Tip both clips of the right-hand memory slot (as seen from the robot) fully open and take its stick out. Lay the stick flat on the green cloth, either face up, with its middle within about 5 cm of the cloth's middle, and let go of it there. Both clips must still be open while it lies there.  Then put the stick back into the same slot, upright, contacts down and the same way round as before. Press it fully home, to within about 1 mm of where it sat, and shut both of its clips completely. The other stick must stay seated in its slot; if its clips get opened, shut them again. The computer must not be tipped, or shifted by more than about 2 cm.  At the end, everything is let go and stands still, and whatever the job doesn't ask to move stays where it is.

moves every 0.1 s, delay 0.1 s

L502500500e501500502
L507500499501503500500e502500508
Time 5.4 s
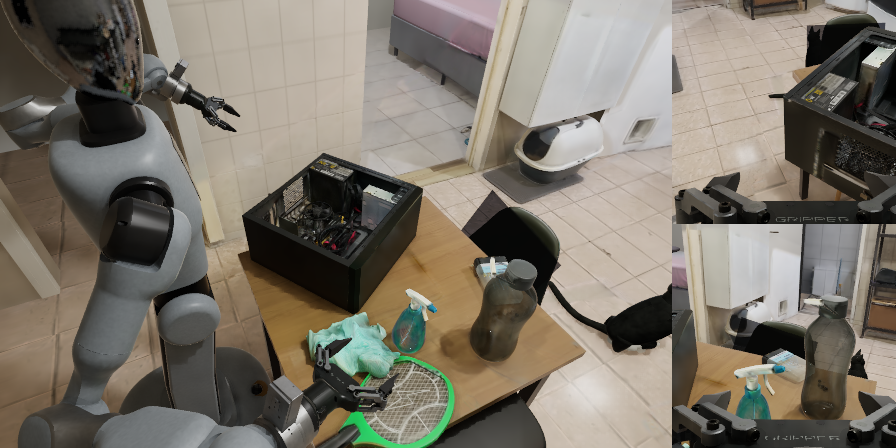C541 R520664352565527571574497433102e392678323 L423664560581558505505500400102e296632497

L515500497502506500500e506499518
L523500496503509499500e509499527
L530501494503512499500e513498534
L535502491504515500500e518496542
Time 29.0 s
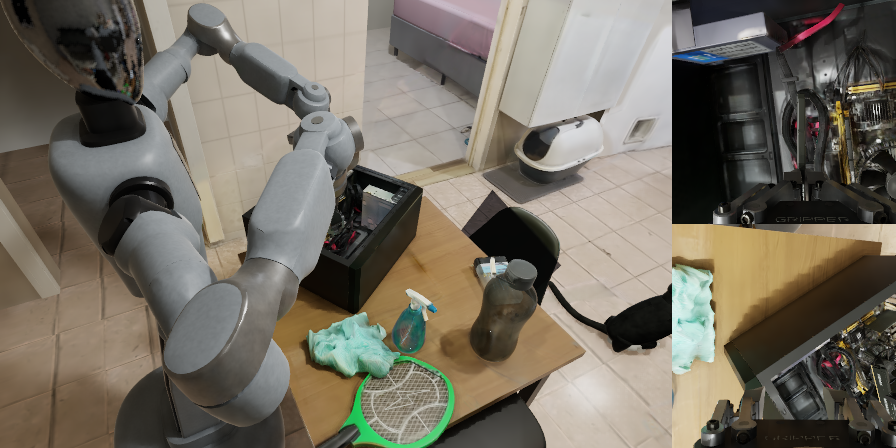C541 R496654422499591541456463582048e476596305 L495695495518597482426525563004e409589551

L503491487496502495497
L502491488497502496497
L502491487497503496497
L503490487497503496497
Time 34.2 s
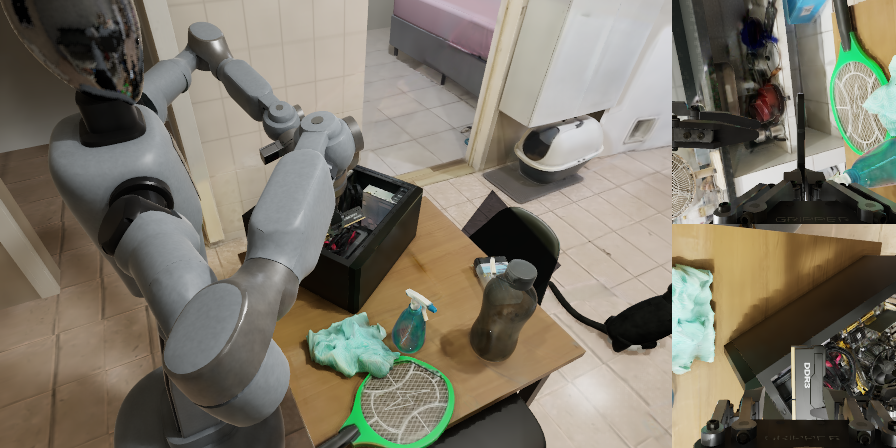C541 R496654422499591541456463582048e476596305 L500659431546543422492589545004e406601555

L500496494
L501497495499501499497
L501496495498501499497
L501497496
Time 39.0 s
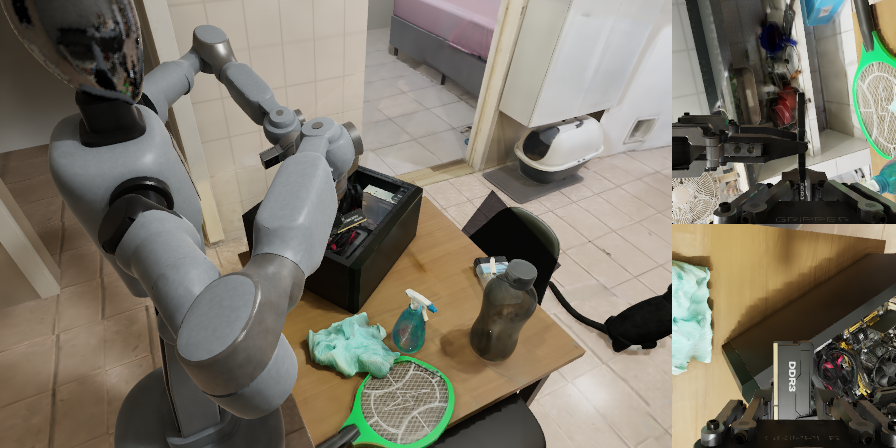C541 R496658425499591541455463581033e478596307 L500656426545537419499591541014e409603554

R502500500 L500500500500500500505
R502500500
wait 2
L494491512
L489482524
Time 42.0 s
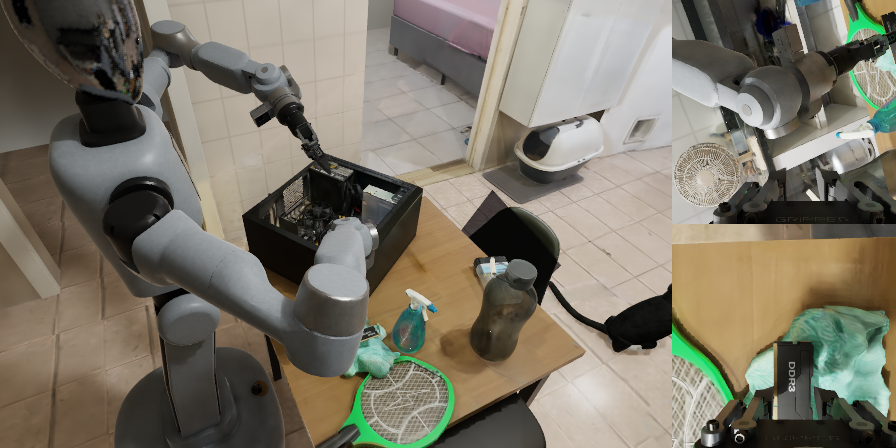C541 R505725395497599486458511590033e498610327 L495638453550535421511588546025e380602560

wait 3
R500502501
R500504501
R500505501
R500505501e504491508
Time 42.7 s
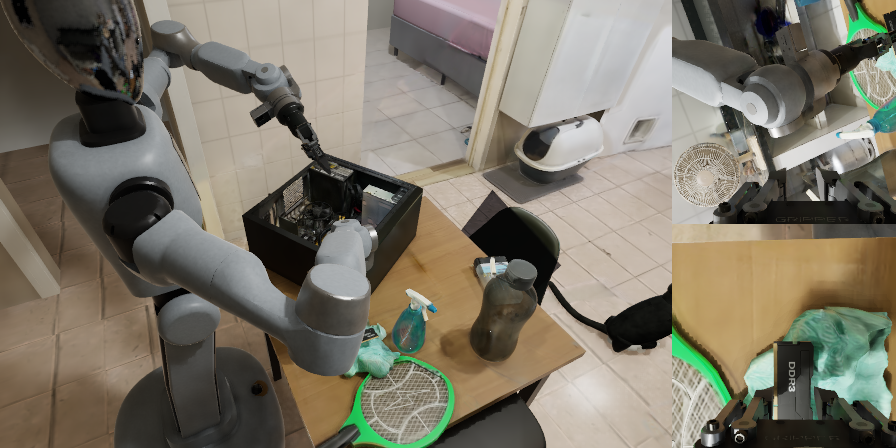C541 R505727396497599486457512590033e499611328 L495638453550535421511588546025e380602560

R500506500e505489509
R502504499
R502504500
R502505501
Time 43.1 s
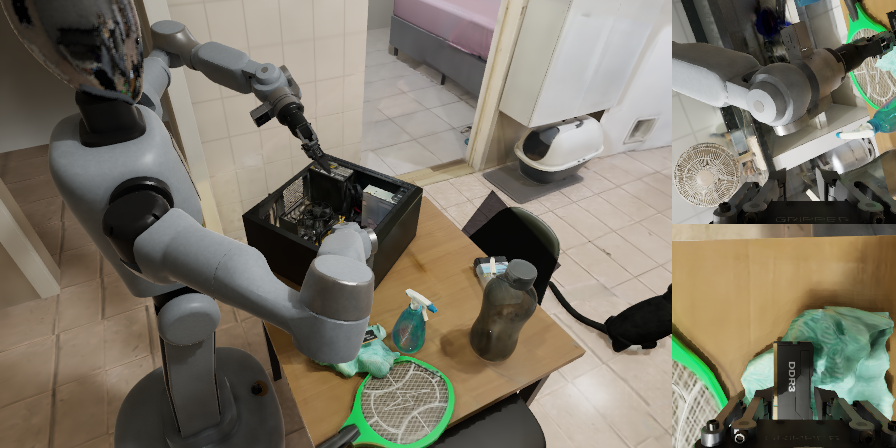C541 R505729396497599486457512590033e500609330 L495638453550535421511588546025e380602560

R500505500
R500505499
R500506500
R500506499e503495506
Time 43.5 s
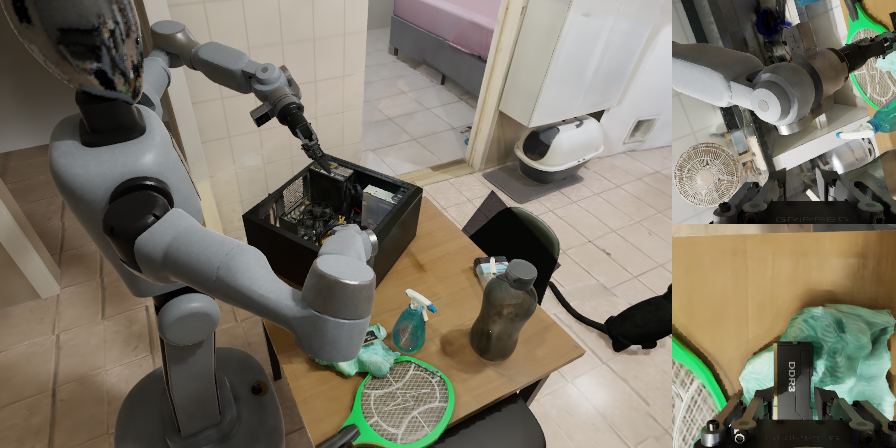C541 R506731396497599486457512590033e500609331 L495638453550535421511588546025e380602560

R499506499e503494507
R500500500
R500500500
hold
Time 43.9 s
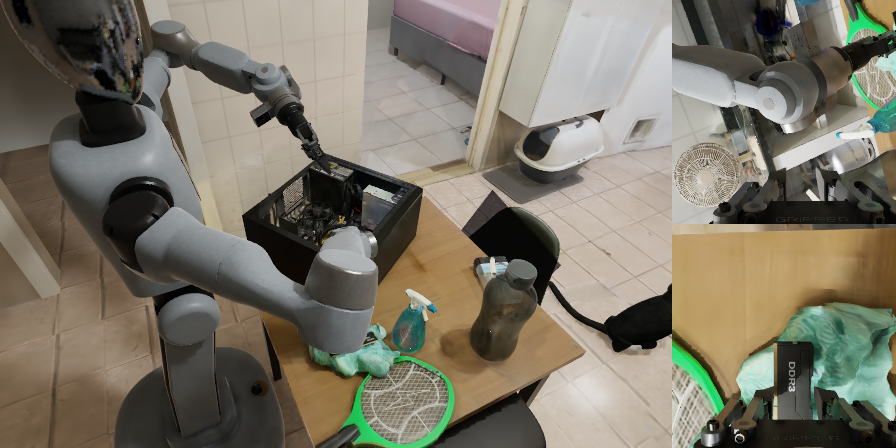C541 R505732396497599486457512590033e501608333 L495638453550535421511588546025e380602560

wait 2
R500500500500500500514
R500500500500500500513
R500500500500500500511
hold
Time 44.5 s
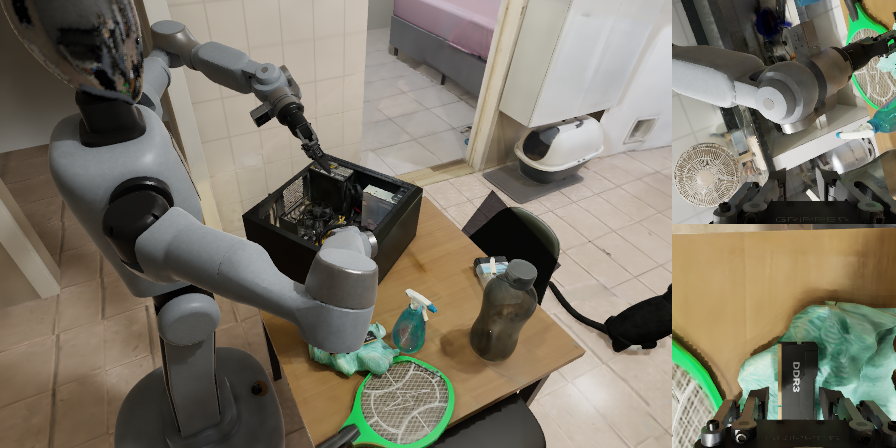C541 R506732396497599486457512590042e501608333 L495638453550535421511588546025e380602560

hold
hold
hold
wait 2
R500496500
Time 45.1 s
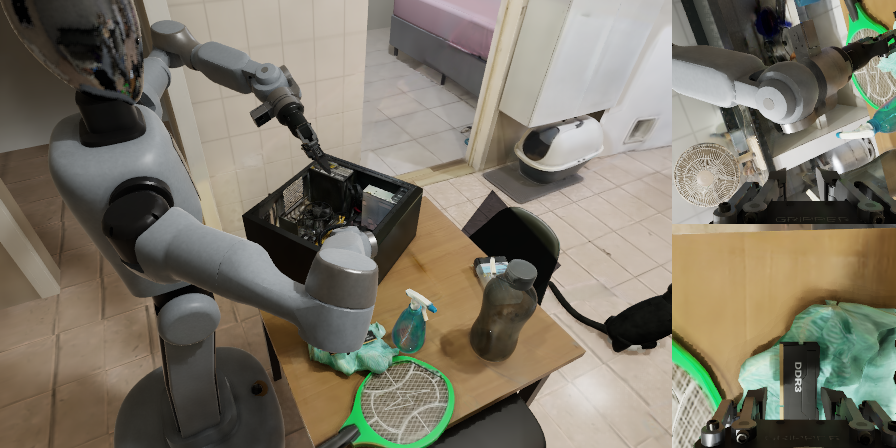C541 R505732396497599486457512590044e501608333 L495638453550535421511588546025e380602560

R500492501
R501484502
R501477504
R502483504
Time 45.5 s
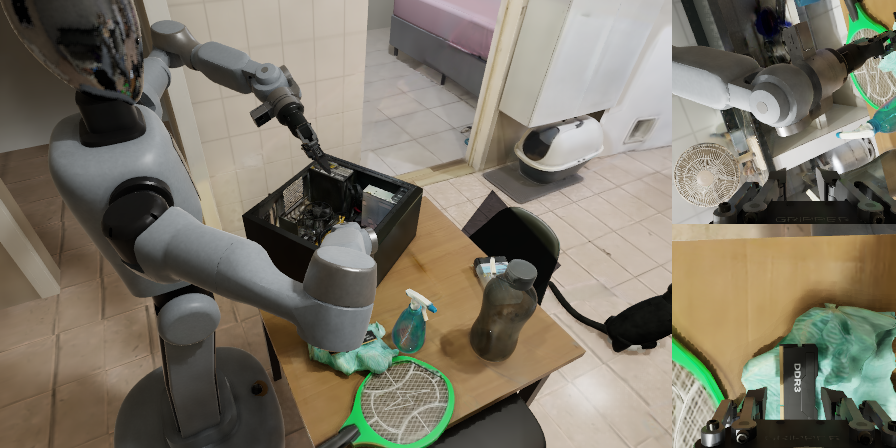C541 R505728396496599485457512590044e501606332 L495638453550535421511588546025e380602560

R502493502
hold
hold
hold
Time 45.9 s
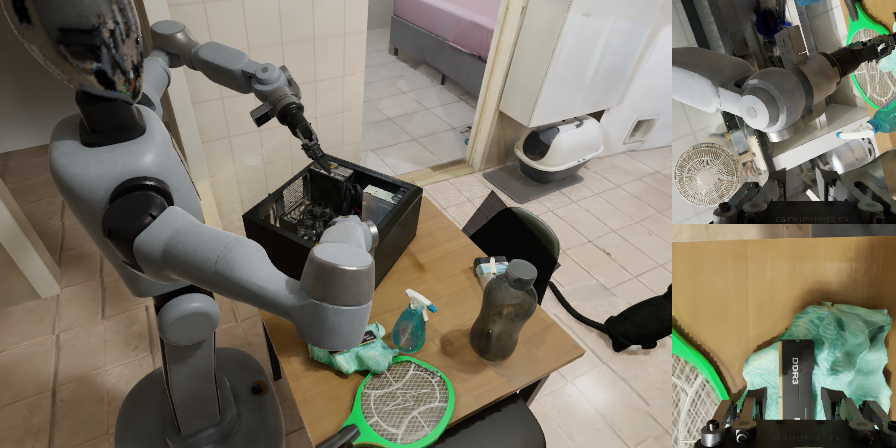C541 R505725397497599486457512590044e500605332 L495638453550535421511588546025e380602560

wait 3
R500502501
R500504501
R500506501
R500507500
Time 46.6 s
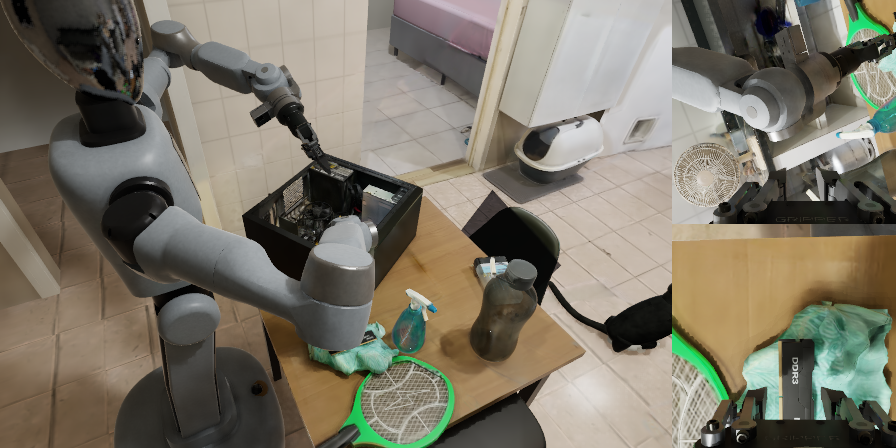C541 R506726397497599486457512590044e500605332 L495638453550535421511588546025e380602560

R499507500500499500500
R499507499
R499507499
R499507499
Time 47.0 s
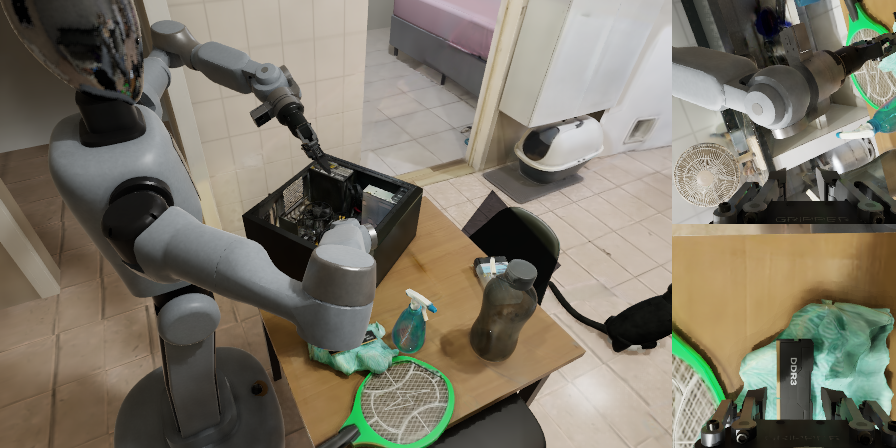C541 R505728397497599486456511589044e501606333 L495638453550535421511588546025e380602560

R499507500
R499507499e503497505
R499507499e502497505
R501505498
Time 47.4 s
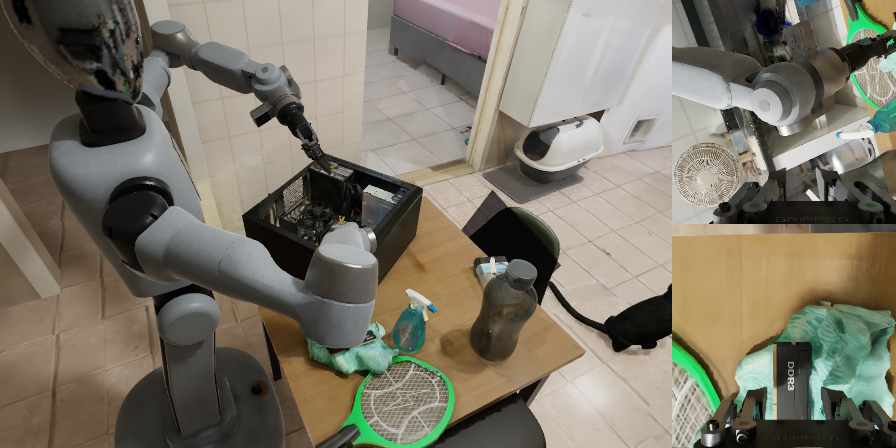C541 R505730397497599486456511589044e502606334 L495638453550535421511588546025e380602560

R501505499
R500507498
R499507498
R500505499
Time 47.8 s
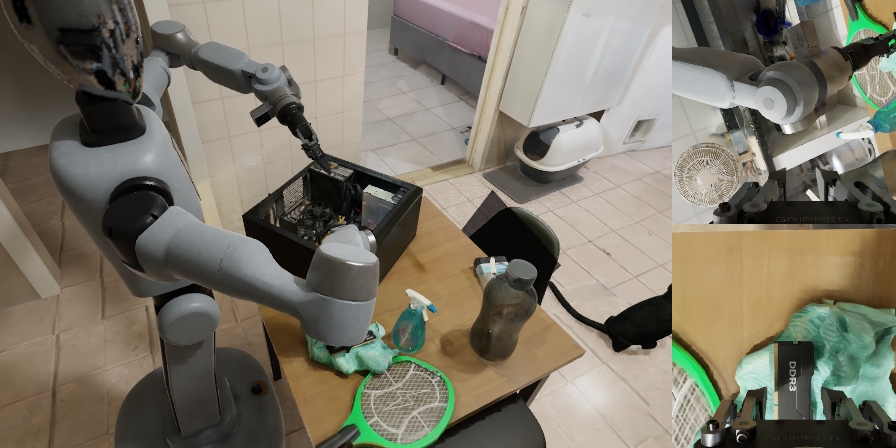C541 R505732397497599486456511589044e502606334 L495638453550535421511588546025e380602560

R499504499
R500500500
hold
hold
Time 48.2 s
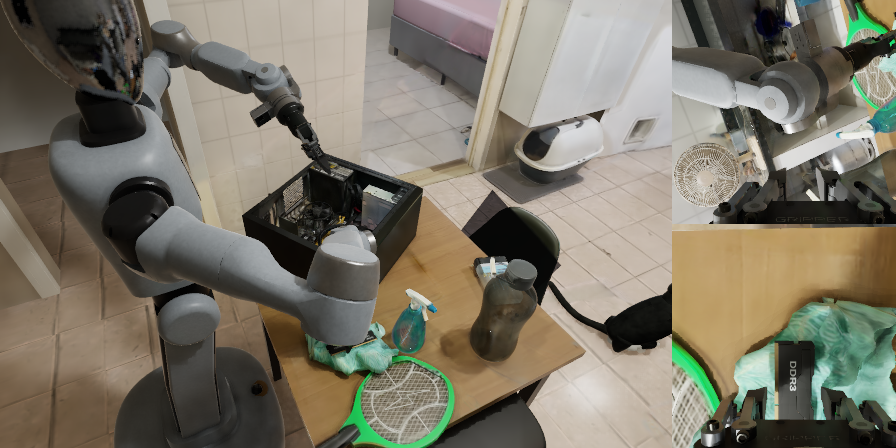C541 R505732397497599486456511589044e502606335 L495638453550535421511588546025e380602560

hold
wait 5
R500501500500500500460
R500501500500500500460
R500501500500500500466
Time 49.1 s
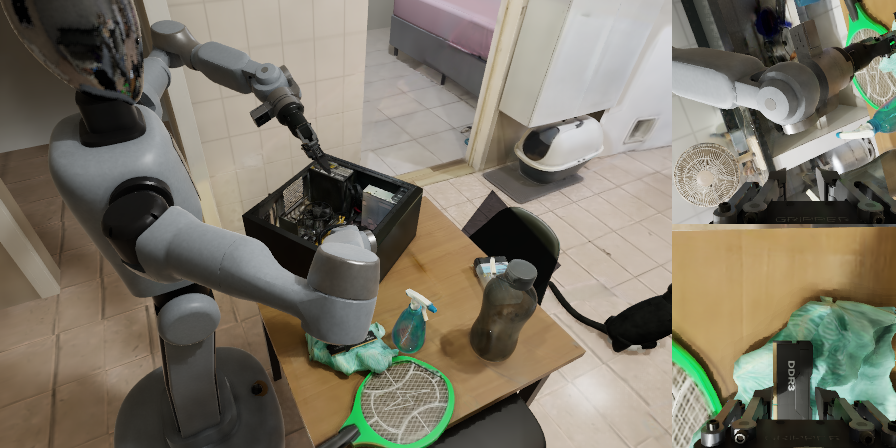C541 R505732397497599486456512589034e502606335 L495638453550535421511588546025e380602560

R500500500500500500468
R500500500500500500468
R500500500500500500468
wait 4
R500493500
R500485500
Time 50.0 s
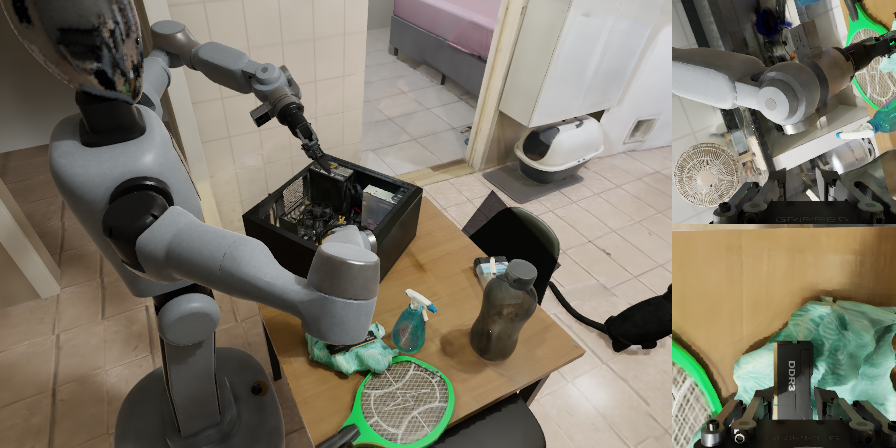C541 R505732397497599486456512589033e502606334 L495638453550535421511588546025e380602560

R500464501
R501447502
R503439505
R503440506503499498490
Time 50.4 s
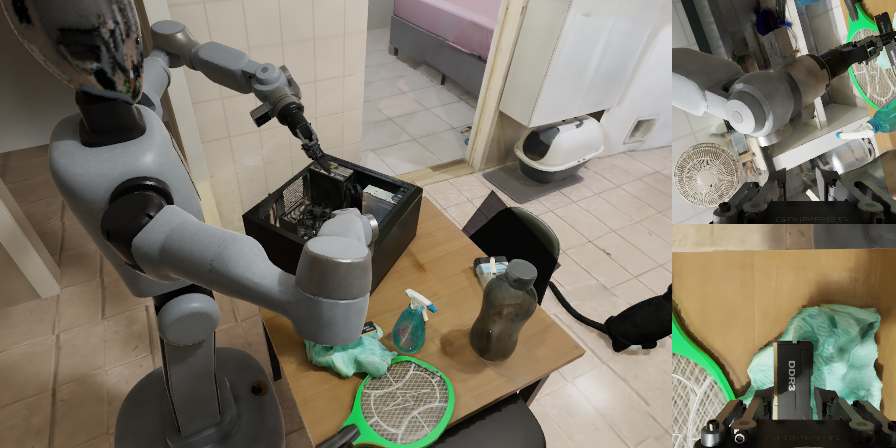C541 R504717396496599485456512589033e499600330 L495638453550535421511588546025e380602560

R502442514506499497490
R500443521509499497490e482468488
R497447530512498496490e482471490
R497451534514498495490
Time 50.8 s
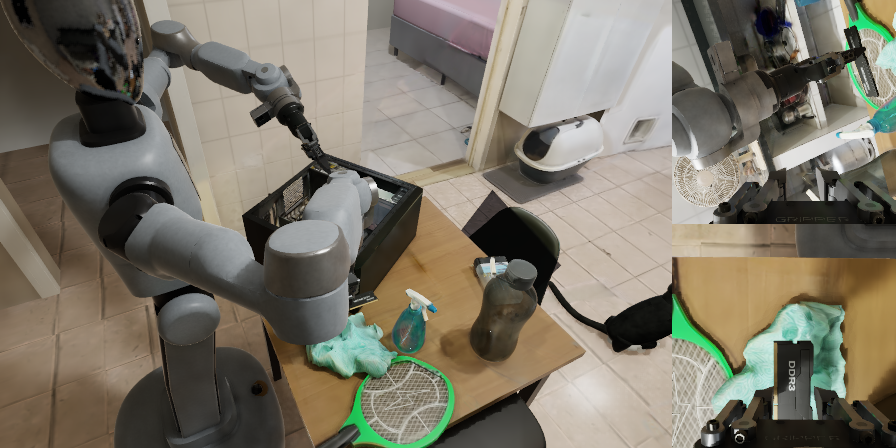C541 R504695403498600494456505590033e492590325 L495638453550535421511588546025e380602560

R494454537515499496490
R495453539516499496490
R495453539516498495490
R494453539516498495490
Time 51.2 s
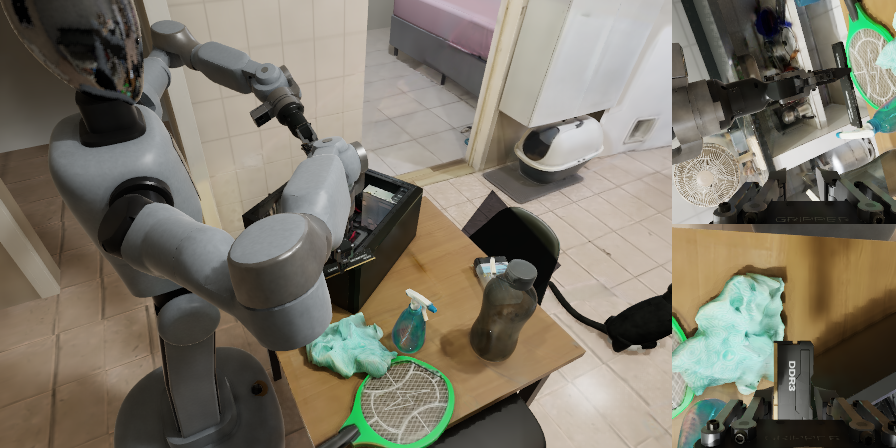C541 R502677418503599515454488588033e487585320 L495638453550535421511588546025e380602560

R493453539516498496490
R494453538516499496490
R494454538516499496490
R493454538515498495490
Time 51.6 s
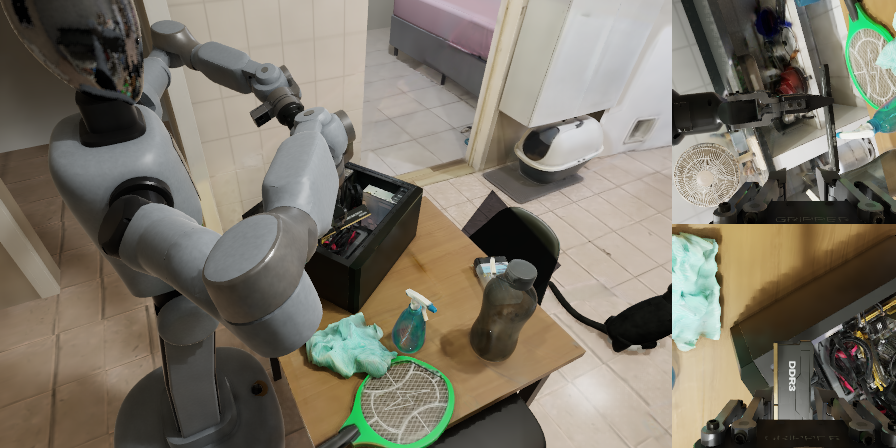C541 R499659433507593537452471583033e484584317 L495638453550535421511588546025e380602560

R496471522509499497490
R498489507503499499490
hold
hold
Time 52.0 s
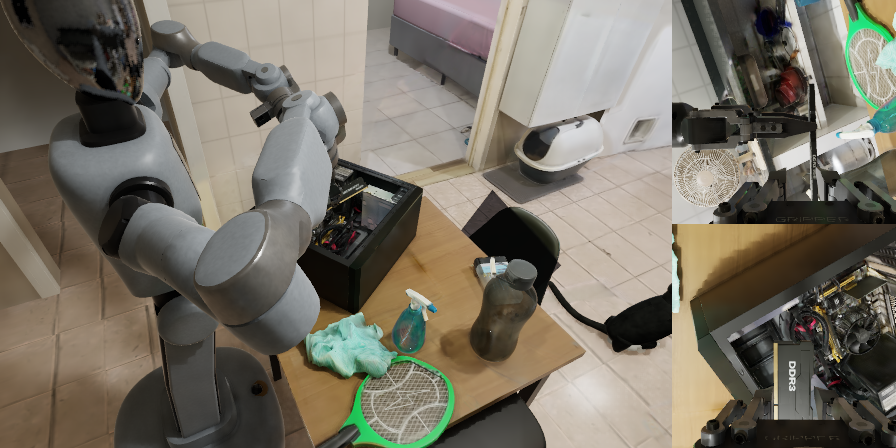C541 R497650441509588546450464579033e483583317 L495638453550535421511588546025e380602560

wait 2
R500497501 L501501498
R500496502 L502502497
R500495502500501499490 L502502496
R500496501 L502502497
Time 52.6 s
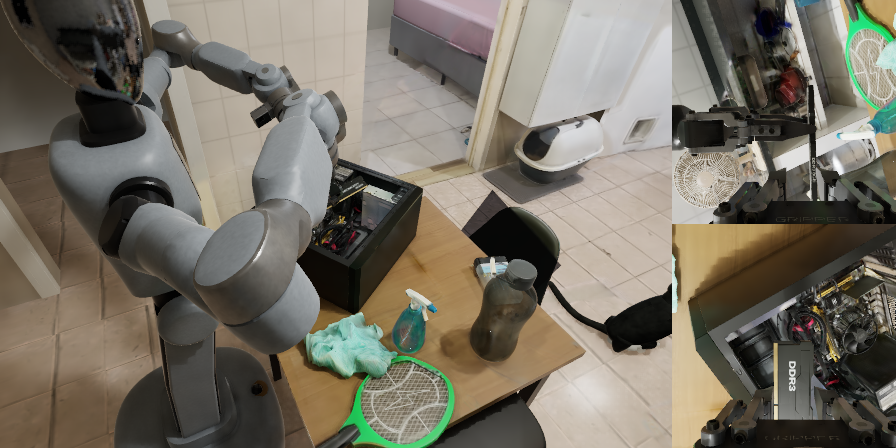C541 R497649441509588547450464579033e483582317 L496639452550535421511588546025e381601560

R499496502 L502502497
R499496502500500499490 L503502497
R500495502 L503502497
R500496501 L503502497
